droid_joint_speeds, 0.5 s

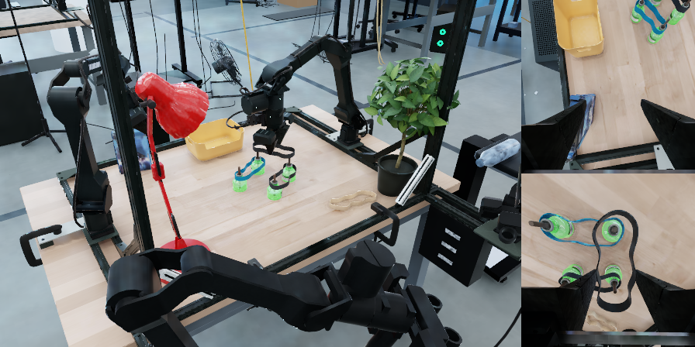R joints 2 108 86 -68 0 61, -10 -115 110, 0 -1 -100, 50 -87 0, 55. L joints 55 88 77 -68 22 61, 209 234 194, -7 -40 -91, -99 16 0, 79. Camera -1011 598 784, 71 -46 -53, -55 -83 -1

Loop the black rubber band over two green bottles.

[0.00, 0.00, 0.00, 0.00, 0.00, 0.00, 0.45, 0.18, 0.13, 0.12, -0.11, 0.01, 0.28, 0.00]
